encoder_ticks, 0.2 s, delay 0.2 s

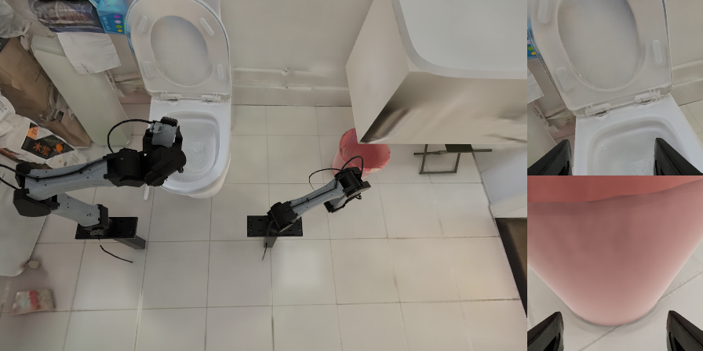R joints -65 175 72 71 -30 -17, 277 -702 152, 76 -46 -46, -52 -86 -1, 66. L joints -78 83 84 -47 -69 -31, 218 26 726, 97 -5 -26, -11 -97 -23, 52. Camera -256 -205 1505, 38 -6 -92, -2 -100 5
1312,4035,2864,2855,1711,1858,66,1155,2991,2999,1508,1259,1699,52

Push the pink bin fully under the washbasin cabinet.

1312,4039,2864,2865,1710,1860,67,1155,2991,2999,1508,1259,1699,52
